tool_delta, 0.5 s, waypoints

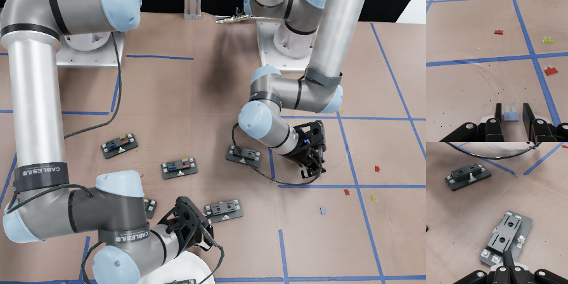R 34 760 220, 55 68 49, 66 0 -75, 0. L 353 774 380, 74 67 -6, -8 0 -100, 26. Camera 798, 5 86 50, 100 -6 0

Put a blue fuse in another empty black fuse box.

R492501507500500500501 L496499504500500500501
